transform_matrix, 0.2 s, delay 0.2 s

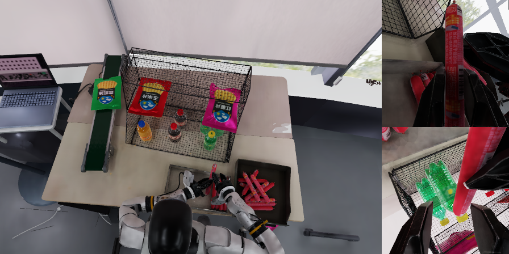R 257 -155 113, 82 33 -47, -6 86 51, 35. L 235 -125 94, 56 -82 -14, -48 -45 75, 15. Camera -10 -43 1113, 44 1 -90, 5 -100 1
right matrix: -0.569 -0.056 0.821 0.257 0.394 0.858 0.331 -0.155 -0.722 0.511 -0.466 0.113; gripper: 0.035
left matrix: 0.680 -0.477 0.557 0.235 0.355 -0.450 -0.820 -0.125 0.641 0.755 -0.136 0.094; gripper: 0.015

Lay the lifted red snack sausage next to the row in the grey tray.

right matrix: -0.666 -0.089 0.741 0.246 0.219 0.926 0.308 -0.184 -0.713 0.367 -0.597 0.121; gripper: 0.036
left matrix: 0.725 -0.359 0.587 0.228 0.298 -0.605 -0.738 -0.116 0.621 0.710 -0.332 0.082; gripper: 0.000
